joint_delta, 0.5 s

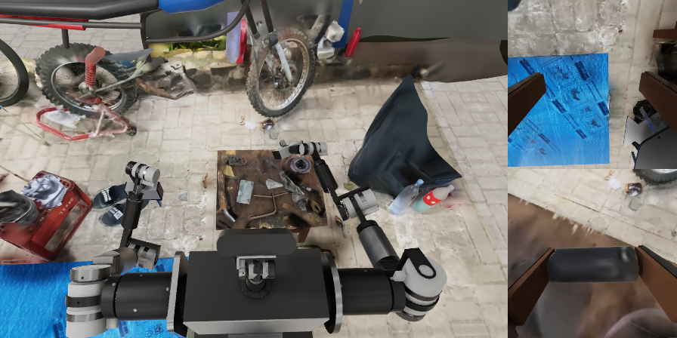R joints 160 -95 -115 -17 33 49 -19, 816 -161 51, 56 27 -79, 44 -90 0, 57. L joints -114 -87 106 -107 -12 130 -20, 481 459 97, -3 0 -100, -1 -100 0, 74. Camera -172 16 1388, 55 -2 -84, -2 -100 1

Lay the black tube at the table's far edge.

R514481498586502438499495
